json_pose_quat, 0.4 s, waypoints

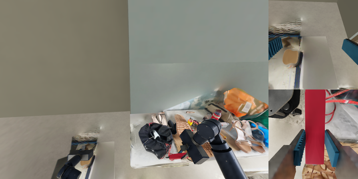R 427 -310 78, -2 25 -97, 100 8 0, 27. L 572 415 -137, 74 0 -68, 2 -100 3, 91. Base. Camera 145 1 758, 85 0 -53, 0 -100 0
{"right": {"position": [0.427, -0.310, 0.078], "rotation": [0.095, -0.671, -0.730, -0.086], "gripper": 0.027}, "left": {"position": [0.572, 0.415, -0.137], "rotation": [0.007, 0.915, 0.015, 0.402], "gripper": 0.091}, "base": [0.000, 0.000, 0.000]}

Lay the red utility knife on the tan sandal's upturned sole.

{"right": {"position": [0.438, -0.323, 0.097], "rotation": [0.094, -0.673, -0.728, -0.087], "gripper": 0.000}}
